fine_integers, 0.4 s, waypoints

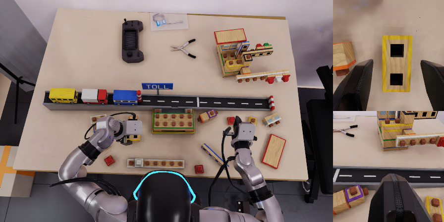R 341 -245 145, 96 2 -26, 2 -100 0, 0. L 278 146 54, 4 -35 -94, -99 -10 0, 51. Camera 49 -6 985, 34 2 -94, 6 -100 0
34076,-24534,14464,-24895,-330,-18996,0,27771,14620,5413,21406,-19274,3874,5107

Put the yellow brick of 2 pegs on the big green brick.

34097,-24538,14460,-24920,-327,-18992,0,27752,14126,2037,21484,-19268,3845,5198
